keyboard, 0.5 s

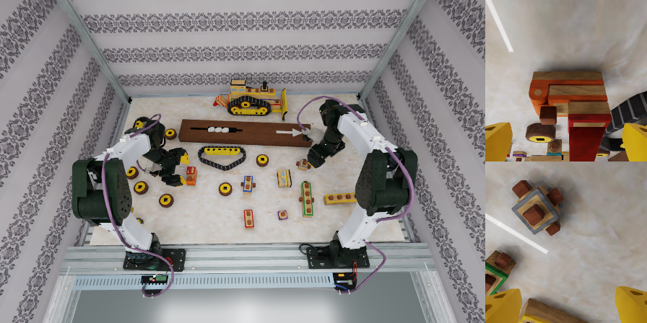R 284 752 435, 1 100 -2, 79 1 62, 65. L -231 784 399, 44 90 -1, 3 -1 100, 77. Camera 848, -1 87 49, 100 1 0

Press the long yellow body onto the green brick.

R> d20 r7 s16 e19
